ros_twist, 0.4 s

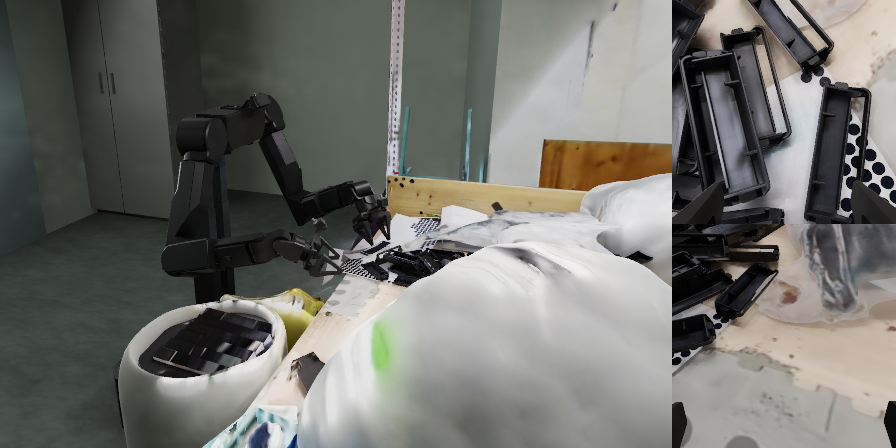R 456 -267 109, 84 37 -40, 40 -91 0, 99. L 514 -32 103, 52 -34 -78, -58 -81 -4, 64. Camera 984 -1733 795, -32 88 -34, 94 34 0

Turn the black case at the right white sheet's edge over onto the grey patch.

right_twist: {linear: {x: 0.006, y: -0.019, z: 0.020}, angular: {x: -0.02, y: 0.02, z: 0.14}}
right_gripper: {position: 0.099}
left_twist: {linear: {x: 0.028, y: -0.100, z: -0.016}, angular: {x: 0.08, y: 0.19, z: -0.20}}
left_gripper: {position: 0.064}
